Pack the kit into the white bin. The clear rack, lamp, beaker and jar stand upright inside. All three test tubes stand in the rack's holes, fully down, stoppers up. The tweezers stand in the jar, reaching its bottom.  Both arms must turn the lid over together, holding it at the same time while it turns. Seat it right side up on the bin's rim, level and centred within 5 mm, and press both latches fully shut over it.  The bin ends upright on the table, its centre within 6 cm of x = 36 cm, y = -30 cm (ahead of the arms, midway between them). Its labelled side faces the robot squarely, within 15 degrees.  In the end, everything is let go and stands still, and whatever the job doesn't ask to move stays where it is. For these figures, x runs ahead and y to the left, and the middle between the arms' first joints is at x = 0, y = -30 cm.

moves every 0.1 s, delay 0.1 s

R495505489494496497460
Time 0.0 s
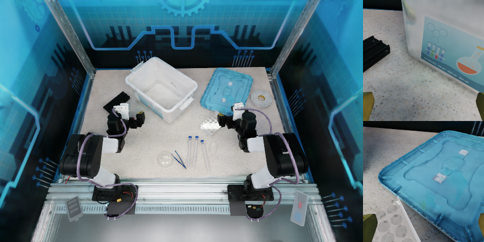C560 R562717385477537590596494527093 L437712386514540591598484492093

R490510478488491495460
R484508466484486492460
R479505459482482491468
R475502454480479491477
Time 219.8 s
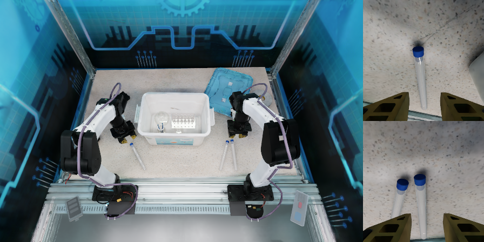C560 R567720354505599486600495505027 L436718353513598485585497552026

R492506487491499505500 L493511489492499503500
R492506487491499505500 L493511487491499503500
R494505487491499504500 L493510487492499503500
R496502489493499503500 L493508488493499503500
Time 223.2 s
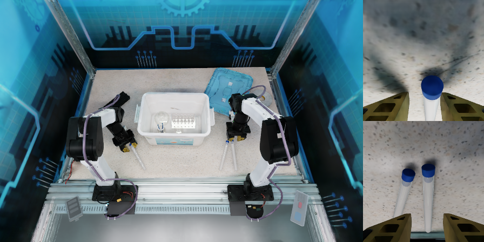C560 R565722351500597478600501506027 L435736349526592472583493555026

L504501507503500497495
L504501506503500497490
L502500504502500498490
L501500503501500499491
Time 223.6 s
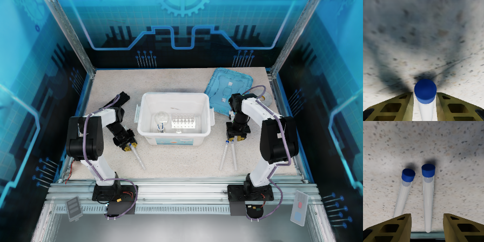C560 R565722351500597478600501506027 L436736350528592474583490555017

L500500501500500500493
L500500501500500500495
L500500501500500500495
L500495497498500500505
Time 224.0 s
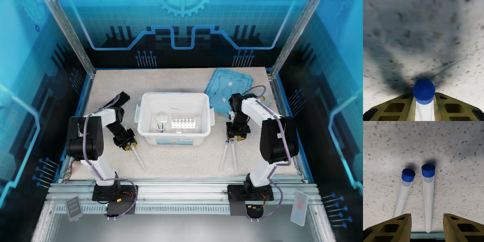C560 R565722351500597478600501506027 L436736351529592474583489554014

L500490493496500500500
L500481492496500500500
L500473491496500500500
L500468494
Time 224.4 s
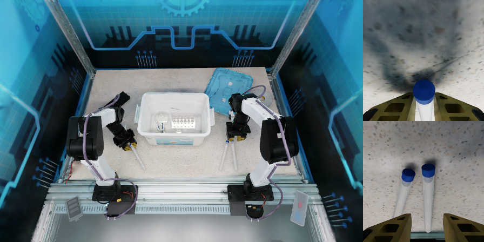C560 R565722351500597478600501506027 L436735350529592473583490555014

L500466497500500500500
L500469500502500500500
L500473502503500501500
L500480500
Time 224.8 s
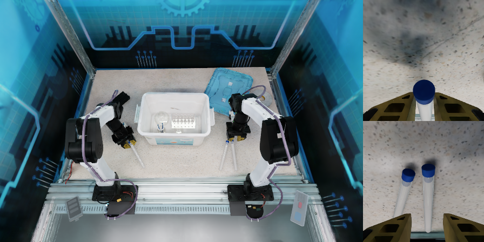C560 R565722351500597478600501506027 L436730351529592473583490555014

L500484498
L500486496
L500487496
L500487497
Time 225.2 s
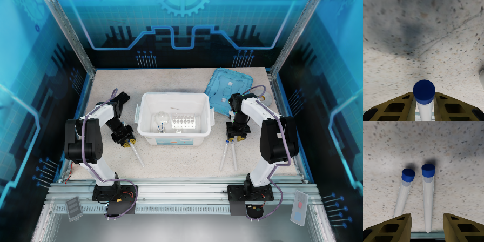C560 R565722351500597478600501506027 L436728352529592474583490555014

L500487497
L500488498
L500493498
L500498498
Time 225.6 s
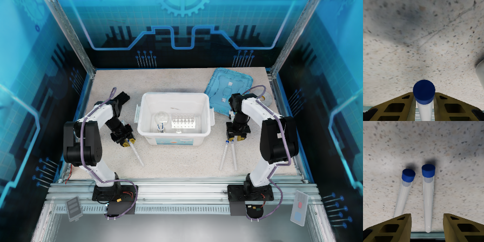C560 R565722351500598478600501506027 L436725351529592475583489554014

hold
hold
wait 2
L499481493499501500500
L499462485498502500500
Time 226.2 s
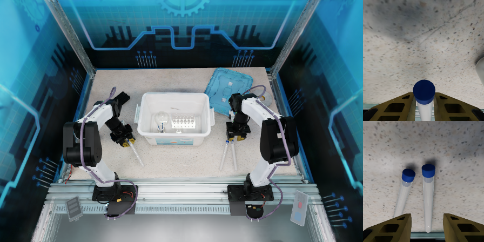C560 R565722351500598478600501506027 L436725351529592474583489554014

L499447489505504500500
L499442494511506500500
L499441498516507501500
L500442500519508501500
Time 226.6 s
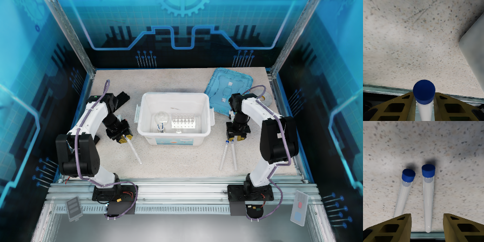C560 R565722351500598478600501506027 L436708350529594483584484552014

L500441502522508502500
L501441503524508502500
L502443506525507503500
L502444509525507504500
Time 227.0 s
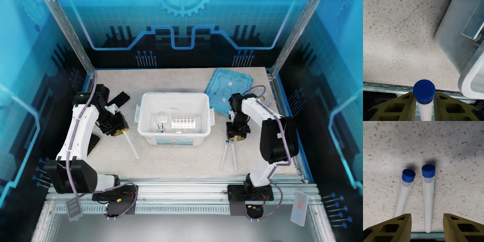C560 R565722351500598478600501506027 L437686350527596506586473543014

L504445513526507504500
L506445517527506504500
L510446522528506504500
L514445526529505504500
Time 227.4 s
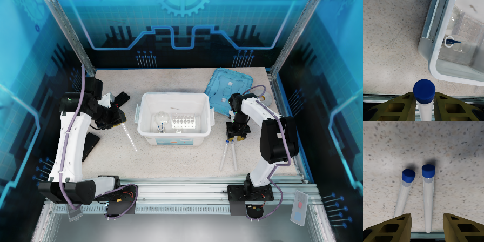C560 R565722351500598478600501506027 L440667351526592528589466530014

L522446535530504504500
L528445545532503503500
L531452550530501501500
L531460555527499500500
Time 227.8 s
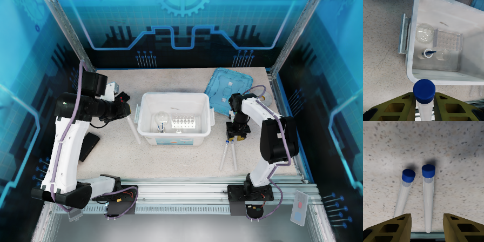C560 R565722351500598478600501506027 L448652353527585546592464512014

L532468557524498499500
L526474551521497499500
L528473551521497498500
L531471551521497497500
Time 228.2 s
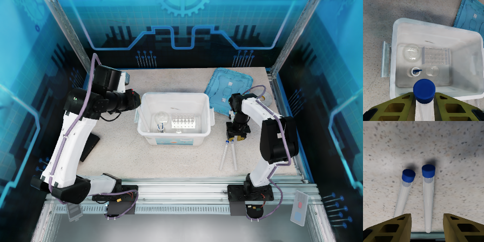C560 R565722351500598478600501506027 L457647360527579555594465504014

L537471555522498497500
L531474550520498497500
L532475550520498497500
L534474550521499497500
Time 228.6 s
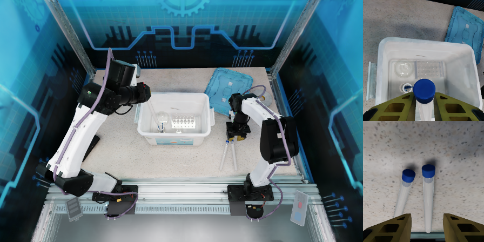C560 R565722351500598478600501506027 L466645368527574562594466498014

L541474553523500497500
L535476548520499496500
L535479548522500498500
L536480548525501500500
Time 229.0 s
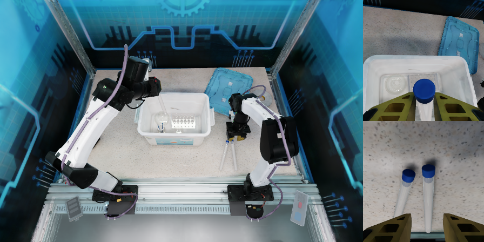C560 R565722351500598478600501506027 L475645376528568567594468493014

L541481550528503501500
L533486544523502501500
L529502541523503504500
L527513538525504507500
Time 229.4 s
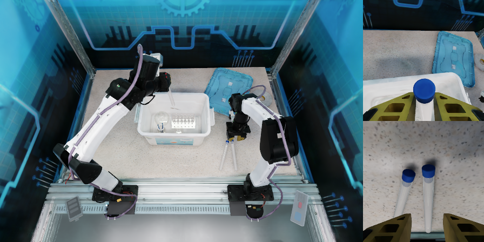C560 R565722351500598478600501506027 L484643383530558576595472485014

L524513532524504507500
L521510528527504505500
L518504526530504502500
L516507523530504501500
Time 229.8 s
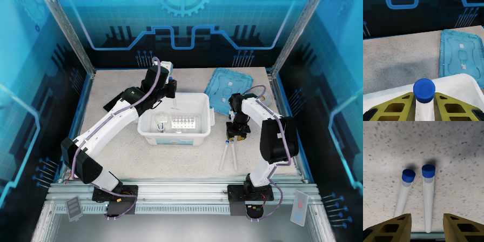C560 R565722351500598478600501506027 L490657387528554579596485476014

L519500519532507497500
L523488517536509493500
L518489512528507493500
L513493508520505494500
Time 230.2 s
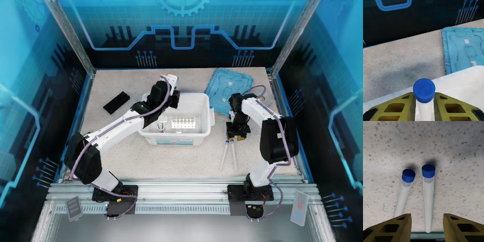C560 R565722351500598478600501506027 L494673389531545584594495467014

L510491506514503494500
L507497506511502495500
L506503505509502496500
L507505505508502497500
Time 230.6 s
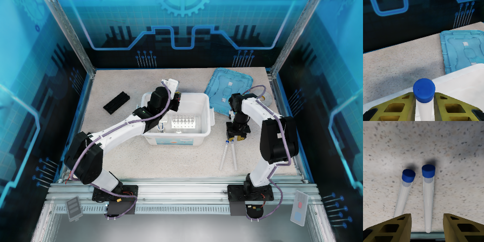C560 R565722351500598478600501506027 L494676389533540585594497465014

L507506506508502497500
L508504507508502496500
L508507507508502496500
L509508507508502496500
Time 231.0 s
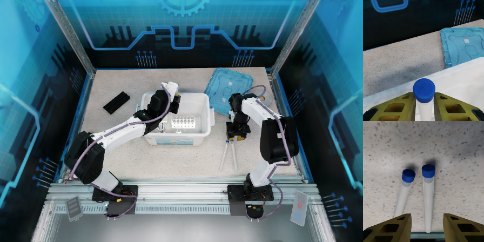C560 R565722351500598478600501506027 L494680388533540585594497465014

L508509507508502496500
L508508507507502497500
L508507507507502497500
L508503507507502496500
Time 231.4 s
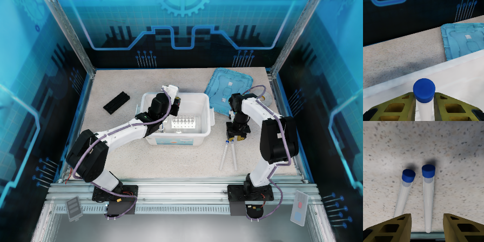C560 R565722351500598478600501506027 L494685388533541585594497465014

L508503506507502497500
L507503505507502497500
L507503505507502497500
L506505505506502498500
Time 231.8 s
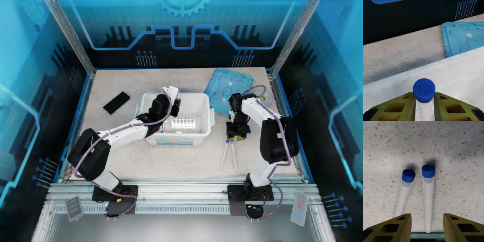C560 R565722351500598478600501506027 L494687388533541585594497465014

L506506505505502498500
L506506505505501498500
L506504504505501498500
L506502505506501498500
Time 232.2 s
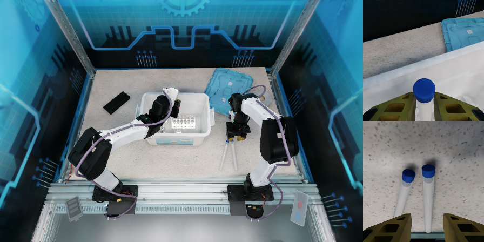C560 R565722351500598478600501506027 L494689388533542585594498465014

L506500505506501497500
L506499505506502497500
L506499505506502497500
L506499505506501497500
L506497505506501497500
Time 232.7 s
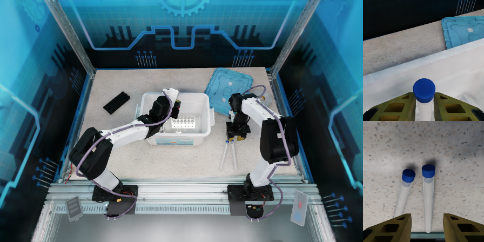C560 R565722351500598478600501506027 L494691388533543584593498465014

L506490505507501496500
L505490504505501497500
L504491503504501497500
L503491502503500497500
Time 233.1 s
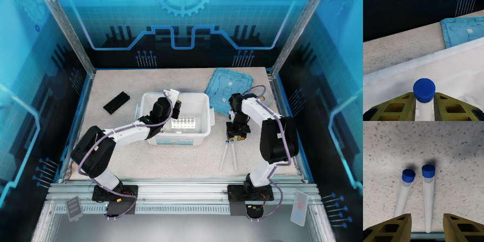C560 R565722351500598478600501506027 L495692389534540585593499464014

L502492502503500498500
L501495501
L500497501
L500499500
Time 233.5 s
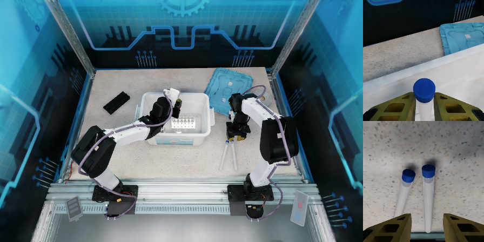C560 R565722351500598478600501506027 L495690389535537586593498463014

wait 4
L500501500
L501503499
L501504499
L500506500
L499507501
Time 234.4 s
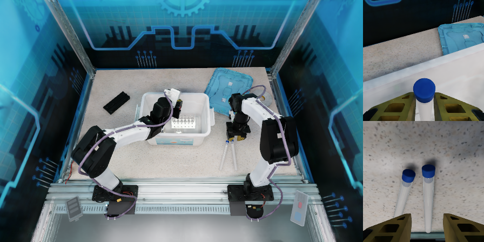C560 R565722351500598478600501506027 L496690389536537586593498463014

L499508501
L499508501
L499508501
L498509500
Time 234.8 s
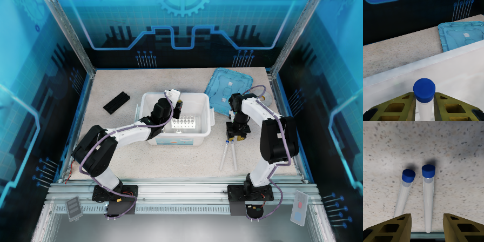C560 R565722351500598478600501506027 L496692389535537586593498463014

L498511500
L499511501
L499512501
L499510501
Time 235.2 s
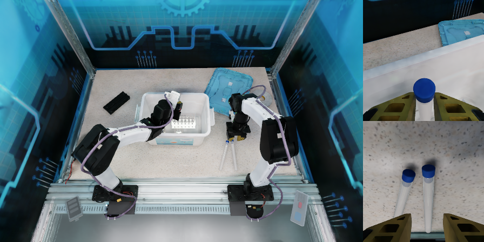C560 R565722351500598478600501506027 L496694389535537586593498463014

L499508501
L499508501
L499507501
L499506500
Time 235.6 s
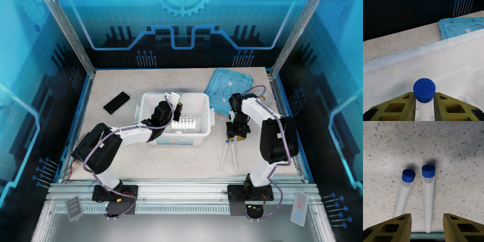C560 R565722351500598478600501506027 L496697389535537586593498463014

L499503501
L499501501
L499502501
L499502500
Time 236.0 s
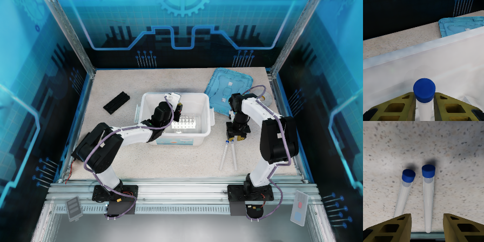C560 R565722351500598478600501506027 L496697389535537586593498463014

L499502500
L499502500
hold
hold
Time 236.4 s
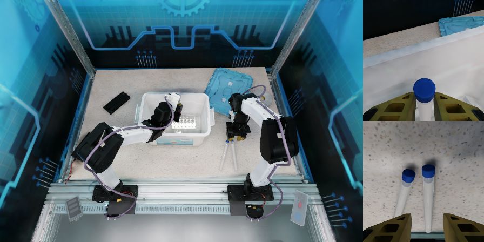C560 R565722351500598478600501506027 L496698389535537586593498463014

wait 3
R501499496498500499500 L499500500500500499530
R501498492496500499500 L499500500500500499530
R502486491496500499500 L497504500498499501517
R502473489496500499500 L496507499497499502500
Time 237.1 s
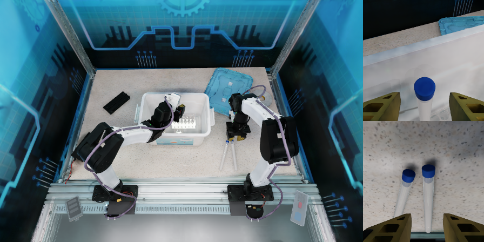C560 R565722351500598478600501506027 L496698389536537586593498463043

R501471493498500500500 L491501486495499504500
R500474496500500500500 L487496473493499506500
R501485494 L487495474493498505500
R500496496498500499500 L490474479495499503500
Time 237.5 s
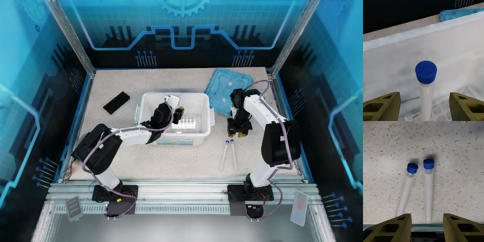C560 R565714352500598481600501506027 L495700385534541584593500463043

R500502500499500500500 L492464487496500503500
R499507502 L492455490496500503500
R499511504501500500500 L496443493499501501500
R499514505 L496444493
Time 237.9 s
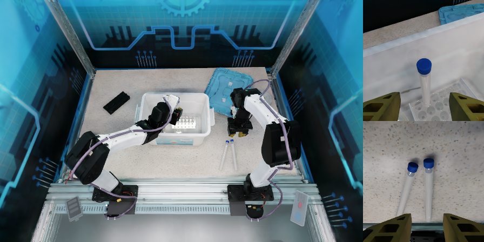C560 R565714352500598482600501506027 L493692382533545583593501462043

R499517503 L496447491500503499500
R500519499 L496449490500504499500
R500521496497500499500 L496445490501505499500
R500520495496500499500 L498451491502505499500
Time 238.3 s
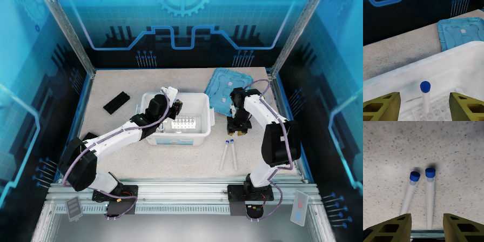C560 R564715355499599486600502506027 L493678381534544583592501462043

R501520493495500499500 L493449490504508497500
R501521491494500499500 L488449490505510496500
R502523489493500499500 L484443490507512495500
R502521490493500499500 L489449491507511496500
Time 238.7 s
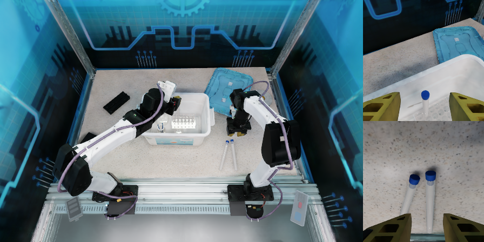C560 R564717354499599486600502506027 L491668380539541582590499457043

R502517489493500499500 L482456491507510496500
R502514488492500498500 L472467493505510497500
R502513487492500498500 L466473494505508498500
R502513487492500498500 L464485494505506499500
